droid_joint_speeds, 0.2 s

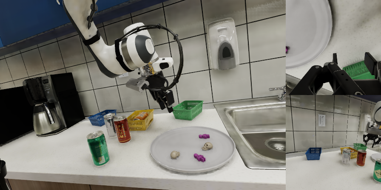R joints -14 9 1 -134 -13 158 42, 567 -135 101, 24 -13 -96, 72 69 8, 52. Camera -39 -269 287, 92 34 -17, 31 -93 -20

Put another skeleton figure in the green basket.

[-0.22, 0.12, -0.26, 0.23, 0.36, -0.55, 0.45, 0.44]
